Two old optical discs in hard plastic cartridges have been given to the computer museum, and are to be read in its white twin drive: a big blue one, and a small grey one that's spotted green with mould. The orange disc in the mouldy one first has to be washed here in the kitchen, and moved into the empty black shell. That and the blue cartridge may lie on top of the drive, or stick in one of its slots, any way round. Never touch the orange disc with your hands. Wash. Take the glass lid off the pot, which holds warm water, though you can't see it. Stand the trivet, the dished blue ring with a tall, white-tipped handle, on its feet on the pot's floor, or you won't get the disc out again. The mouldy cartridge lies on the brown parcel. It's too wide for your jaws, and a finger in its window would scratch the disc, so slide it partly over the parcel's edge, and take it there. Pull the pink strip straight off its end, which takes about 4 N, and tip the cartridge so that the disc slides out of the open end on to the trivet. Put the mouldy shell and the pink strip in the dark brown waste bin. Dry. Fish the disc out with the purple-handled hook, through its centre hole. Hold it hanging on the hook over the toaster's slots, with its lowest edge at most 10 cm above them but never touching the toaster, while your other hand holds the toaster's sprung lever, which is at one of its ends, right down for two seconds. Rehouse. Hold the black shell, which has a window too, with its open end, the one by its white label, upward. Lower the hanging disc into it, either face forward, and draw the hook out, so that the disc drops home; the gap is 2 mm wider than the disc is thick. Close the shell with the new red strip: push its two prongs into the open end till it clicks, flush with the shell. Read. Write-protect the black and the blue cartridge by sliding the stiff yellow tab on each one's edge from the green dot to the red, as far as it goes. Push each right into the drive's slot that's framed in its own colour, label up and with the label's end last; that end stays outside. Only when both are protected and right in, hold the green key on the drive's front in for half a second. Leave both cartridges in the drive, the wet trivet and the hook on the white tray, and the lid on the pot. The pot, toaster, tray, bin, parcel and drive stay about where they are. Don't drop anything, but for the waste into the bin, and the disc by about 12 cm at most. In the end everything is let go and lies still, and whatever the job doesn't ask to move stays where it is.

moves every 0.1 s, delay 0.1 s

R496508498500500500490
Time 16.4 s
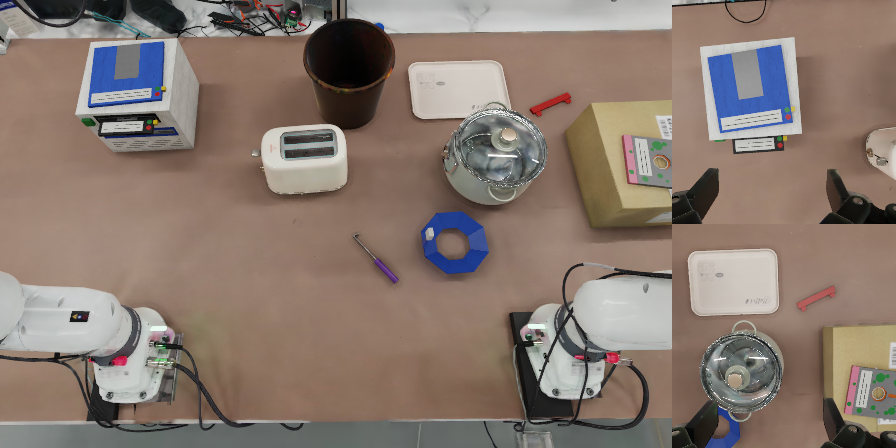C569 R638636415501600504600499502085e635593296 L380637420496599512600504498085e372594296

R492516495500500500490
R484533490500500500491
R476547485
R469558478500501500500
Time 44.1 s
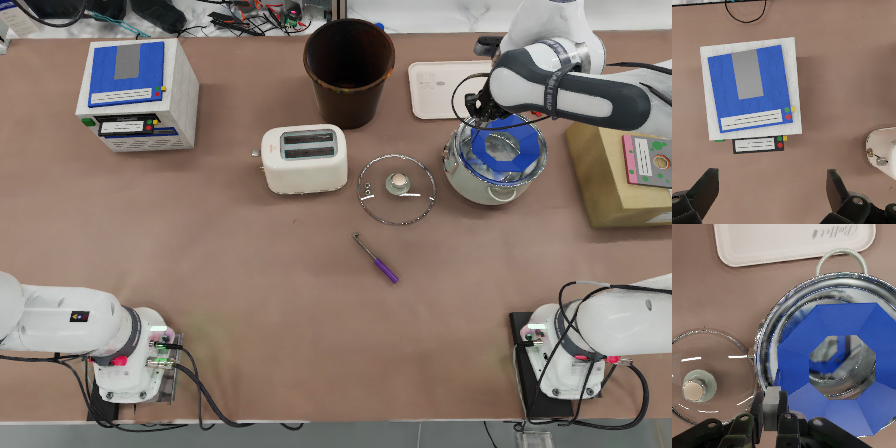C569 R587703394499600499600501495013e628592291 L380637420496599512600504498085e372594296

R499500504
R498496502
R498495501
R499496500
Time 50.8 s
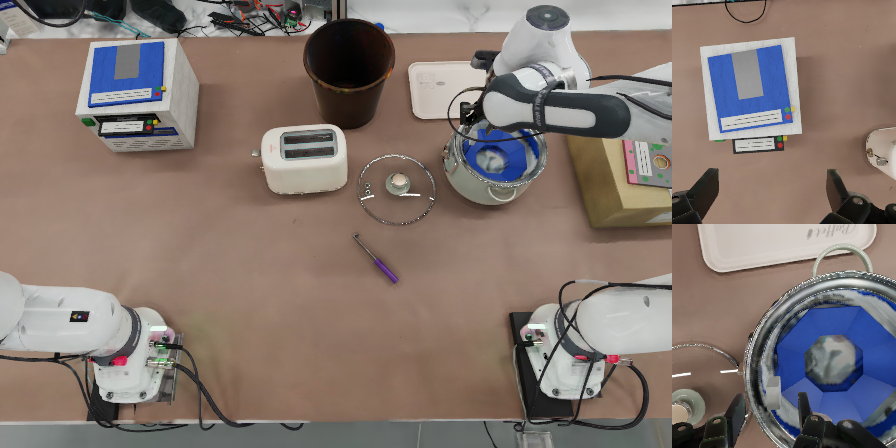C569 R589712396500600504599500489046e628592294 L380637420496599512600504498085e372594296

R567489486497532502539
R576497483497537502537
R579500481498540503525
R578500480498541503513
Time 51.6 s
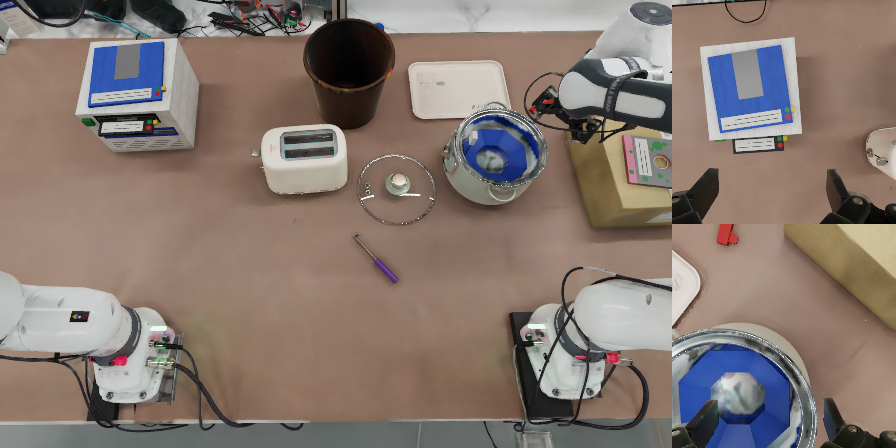C569 R634712391501600500565499424085e634591285 L380637420496599512600504498085e372594296

R575502486501541501500
R575502486501540501500
R575502487501540500500
R570504489500537500500
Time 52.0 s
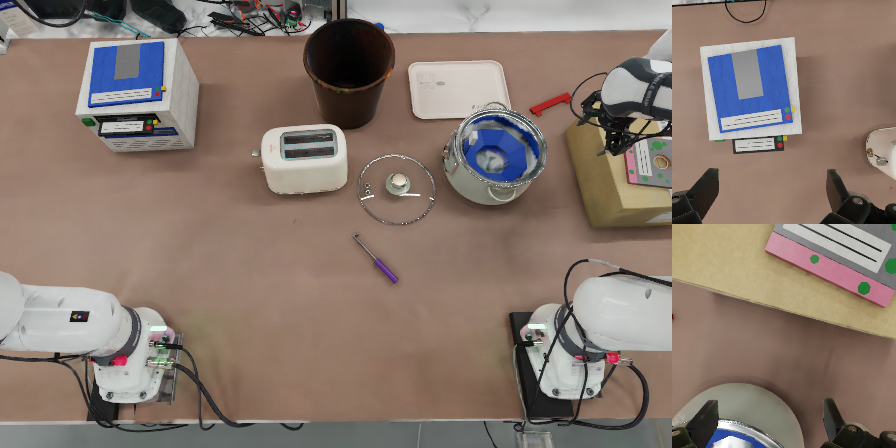C569 R658713387500600500526500404085e636591284 L380637420496599512600504498085e372594296

R566507491500535500500
R549517495500526500500
R535525499499518500500
R519526503499510500500
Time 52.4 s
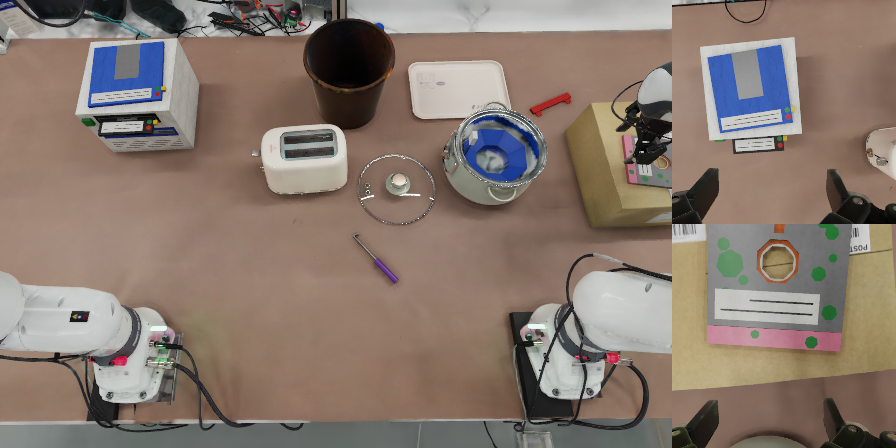C569 R676716383500600501492501400085e639591285 L380637420496599512600504498085e372594296

R509525504499505500500
R504516504
R502507503
R502500503
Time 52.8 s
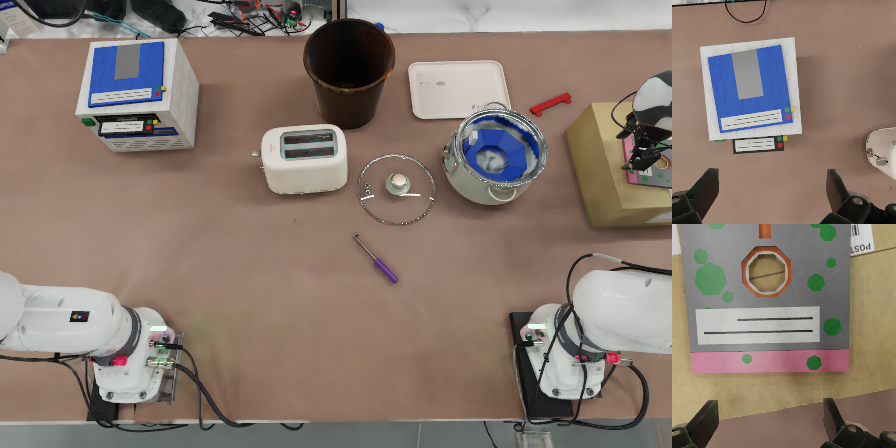C569 R679723383500600500486500401085e641592291 L380637420496599512600504498085e372594296

R502497503
R502497503
R502497503
R502497502
R501497502
R501497501
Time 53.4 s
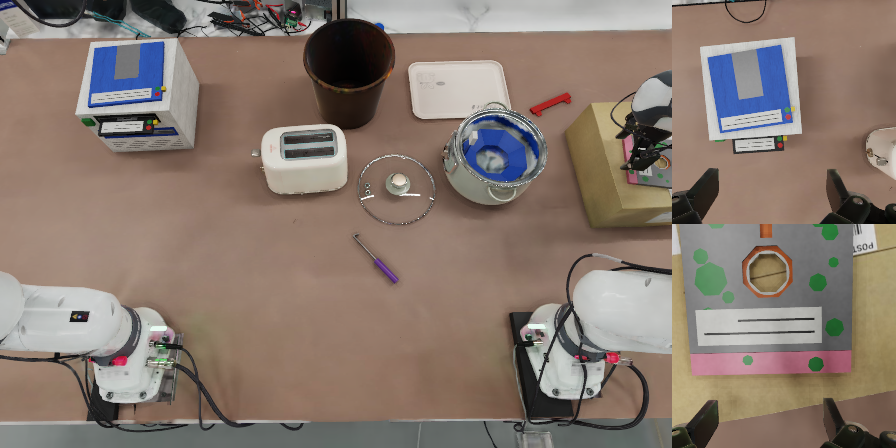C569 R680723384501600500486500401085e641592292 L380637420496599512600504498085e372594296

hold
hold
hold
hold
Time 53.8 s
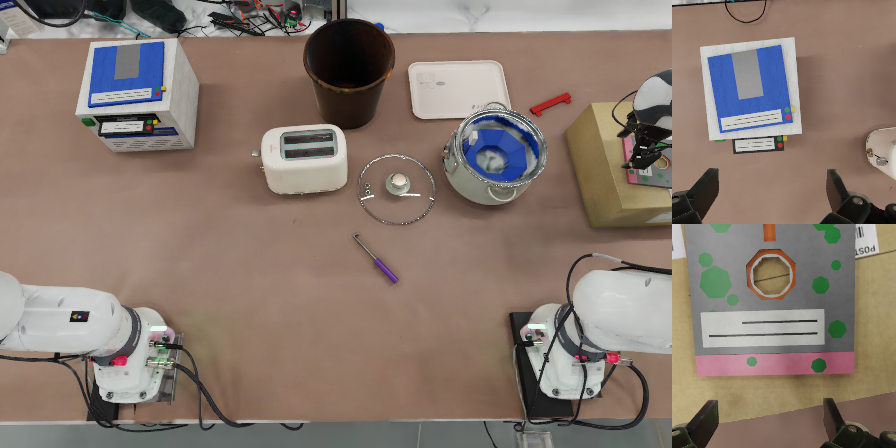C569 R680723384501600500486501401085e641592292 L380637420496599512600504498085e372594296

hold
R498500499
hold
hold
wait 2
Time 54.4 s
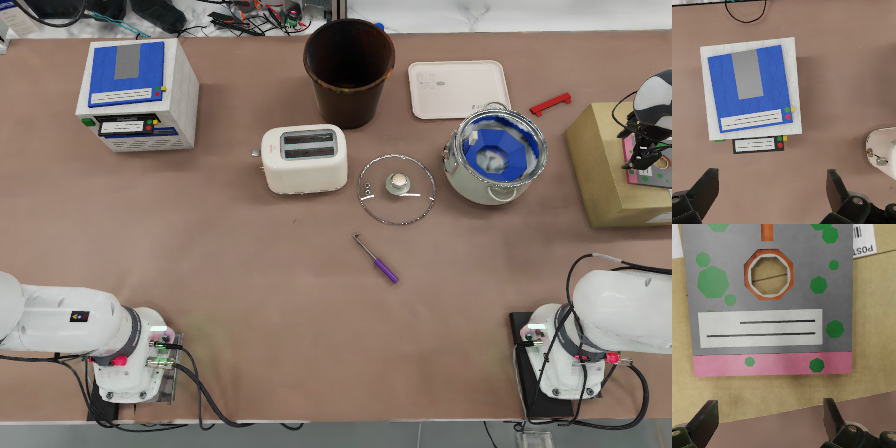C569 R680723384500600500486500401085e641592292 L380637420496599512600504498085e372594296

R500506500
R500513500
R500518500
R500522501
R501523502
R501522502
R500520502
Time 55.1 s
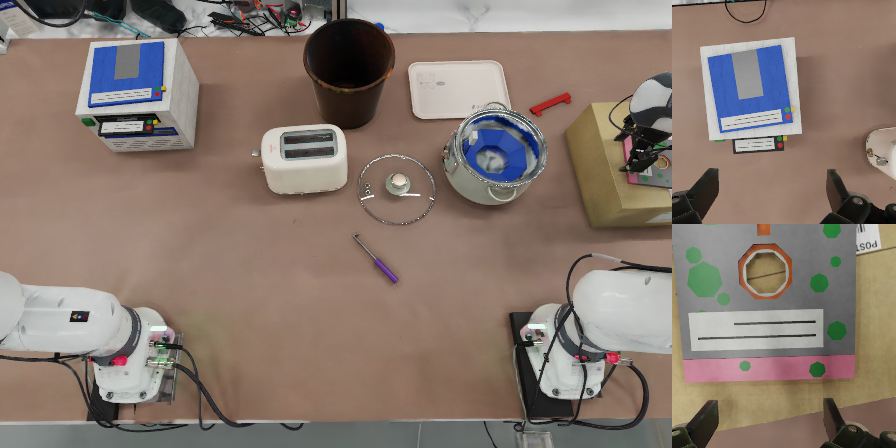C569 R680726384500600498486498401085e642592294 L380637420496599512600504498085e372594296

R500518502
R499514501
R499511501
R503508500
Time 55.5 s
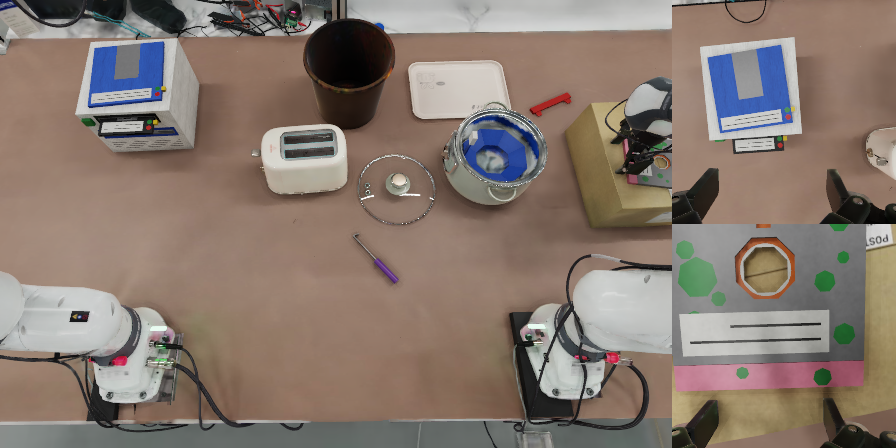C569 R681730384500600498486498401085e643593297 L380637420496599512600504498085e372594296

R506508500
R511508498
R516508497502499501500
R520508496502497501500
